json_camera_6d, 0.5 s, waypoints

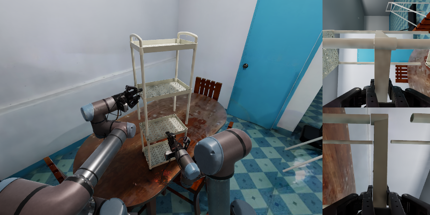R 45 185 986, -38 -50 78, -1 -84 -54, 27. L -116 -85 838, 73 -37 57, 1 84 54, 27. Camera 1005, -1 -84 -54
{"right": {"position": [0.045, 0.185, 0.986], "rotation": [-0.923, 0.212, -0.320, -0.006, -0.842, -0.540], "gripper": 0.027}, "left": {"position": [-0.116, -0.085, 0.838], "rotation": [0.680, 0.392, -0.620, 0.007, 0.842, 0.540], "gripper": 0.027}}

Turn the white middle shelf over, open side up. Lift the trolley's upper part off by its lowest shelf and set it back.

{"right": {"position": [0.045, 0.191, 0.989], "rotation": [-0.920, 0.221, -0.323, -0.013, -0.842, -0.539], "gripper": 0.000}, "left": {"position": [-0.116, -0.085, 0.838], "rotation": [0.676, 0.389, -0.625, 0.013, 0.843, 0.538], "gripper": 0.000}}
